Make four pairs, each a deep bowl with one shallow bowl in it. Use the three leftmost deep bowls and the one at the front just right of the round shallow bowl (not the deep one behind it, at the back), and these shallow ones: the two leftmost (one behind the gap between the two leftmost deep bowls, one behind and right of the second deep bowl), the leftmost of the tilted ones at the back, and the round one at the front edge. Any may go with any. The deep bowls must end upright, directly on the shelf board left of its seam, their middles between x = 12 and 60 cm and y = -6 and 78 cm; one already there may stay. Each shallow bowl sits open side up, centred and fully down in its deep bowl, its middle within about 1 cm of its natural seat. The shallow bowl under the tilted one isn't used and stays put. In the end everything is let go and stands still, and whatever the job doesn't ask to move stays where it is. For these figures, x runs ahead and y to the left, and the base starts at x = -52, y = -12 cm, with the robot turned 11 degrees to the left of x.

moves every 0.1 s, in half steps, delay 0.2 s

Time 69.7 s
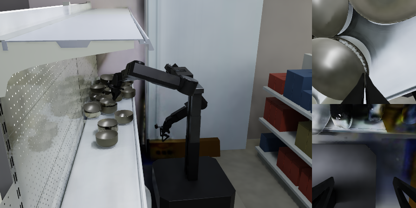C519 R512786826465594496487499599099e594703847 L420674764477597489561523576001e471595710

L499502496
hold
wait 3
L500500498500500500529
L500500498500500500529
L500500500500500500522
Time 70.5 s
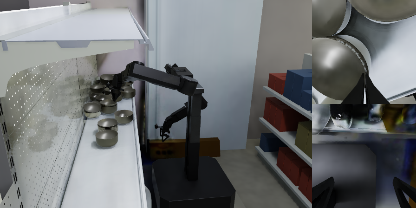C519 R512786826465594496487499599099e594703847 L420675763478597488561523576005e470596710

L500500500500500500505
hold
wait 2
L502512500508500497500
L502520500515502496500
L504526499515500494500
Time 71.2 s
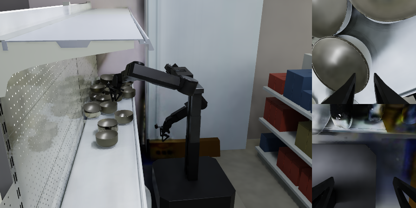C519 R512786826465594496487499599099e594703847 L420675763477597489561523576030e470596709

L505518505513500496500
L507512511513502496500
L507512509515502496500e495528473
L505516505513500496500e496530471
L505516505513502496500
